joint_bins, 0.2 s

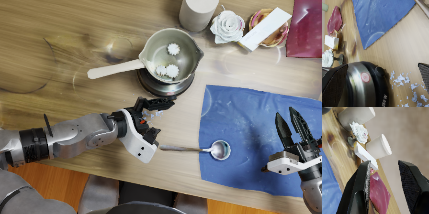R joints 5 -67 11 15 -4 -49 -9, 282 -231 146, 84 53 -9, 33 -38 86, 30. L joints -40 62 -68 -27 9 9 -12, 231 3 69, 37 -76 -54, -67 19 -72, 81. Camera 141 33 870, 14 -2 -99, 21 -98 5

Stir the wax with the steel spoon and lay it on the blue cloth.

128 128 128 128 128 128 128 94 127 140 132 122 122 118 125 254
